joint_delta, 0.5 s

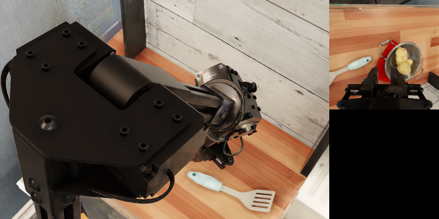R joints -6 11 43 33 41 -26, 242 28 60, 2 36 -93, 11 93 36, 22. Camera -7 -111 618, 42 31 -86, 59 -80 0

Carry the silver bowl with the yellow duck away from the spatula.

R499516499531501419499
